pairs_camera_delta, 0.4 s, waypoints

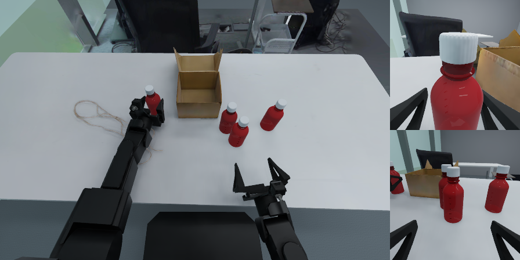R 172 102 510, -16 -85 50, 99 -14 6, 99. L -158 -111 655, 19 -86 48, 98 16 -11, 67. Base. Camera 580, -2 -50 -87

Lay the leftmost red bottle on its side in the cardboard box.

R: position x=+0 y=+0 z=+0 rotation rx=+0.0 ry=+0.1 rz=-0.1 | L: position x=+6 y=+0 z=+1 rotation rx=-0.3 ry=-0.1 rz=+0.5 grip=-57
